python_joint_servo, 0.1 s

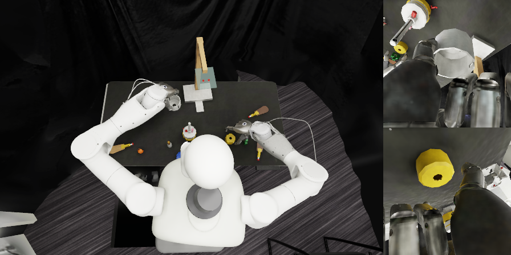R joints 75 -61 -15 89 -113 4 23, 413 -185 58, -15 20 -97, -80 -60 0, 87, tips -54 -52 202, -52 -154 201, -17 -80 100, 3 -81 93, 21 -87 83. L joints 86 -58 7 101 -89 39 -20, 504 187 284, 1 -2 -100, 99 -16 1, 69, tips -44 65 201, -45 149 201, -13 80 100, 8 81 93, 26 87 83. Camera 1 43 1275, 35 2 -94, 9 -100 1
right.servo_j([1.314, -1.063, -0.260, 1.552, -1.973, 0.077, 0.399])
right.gripper.move(0.087)
right.move_thumb(-0.054, -0.052, 0.202)
right.move_index(-0.052, -0.154, 0.201)
right.move_middle(-0.017, -0.080, 0.100)
right.move_ring(0.003, -0.081, 0.093)
right.move_little(0.021, -0.087, 0.083)
left.servo_j([1.502, -1.010, 0.122, 1.770, -1.557, 0.684, -0.341])
left.gripper.move(0.069)
left.move_thumb(-0.044, 0.065, 0.201)
left.move_index(-0.045, 0.149, 0.201)
left.move_middle(-0.013, 0.080, 0.100)
left.move_ring(0.008, 0.081, 0.093)
left.move_little(0.026, 0.087, 0.083)

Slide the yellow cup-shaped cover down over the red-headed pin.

right.servo_j([1.303, -1.055, -0.263, 1.538, -1.975, 0.064, 0.398])
right.gripper.move(0.084)
right.move_index(-0.052, -0.153, 0.201)
left.gripper.move(0.025)
